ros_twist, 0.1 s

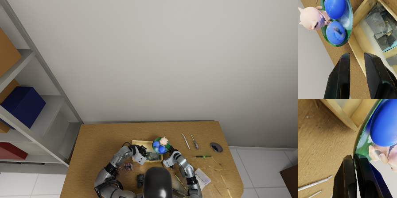R 334 -84 117, 63 32 -71, 44 60 66, 2. L 301 86 169, 36 -61 -70, -56 46 -69, 17. Camera -64 45 1123, 64 3 -76, 6 -100 1

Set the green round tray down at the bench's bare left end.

right_twist: {linear: {x: 0.024, y: 0.059, z: 0.003}, angular: {x: -0.01, y: 0.00, z: 0.12}}
right_gripper: {position: 0.000}
left_twist: {linear: {x: 0.008, y: -0.020, z: -0.034}, angular: {x: 0.00, y: 0.00, z: 0.00}}
left_gripper: {position: 0.015}
